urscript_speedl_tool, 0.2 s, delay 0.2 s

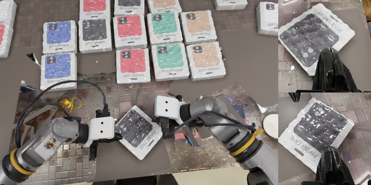R 46 609 159, -67 74 4, 8 2 100, 0. L -56 610 111, 75 66 4, 6 -1 -100, 0. Camera 680, 0 93 37, 100 0 0

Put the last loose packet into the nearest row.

speedl(in_tool([-0.027, 0.040, 0.036, 0.17, 0.00, -0.18]), a=5) # right
rq_move(255) # right
speedl(in_tool([-0.036, 0.041, 0.027, 0.19, 0.00, -0.14]), a=5) # left
rq_move(255) # left
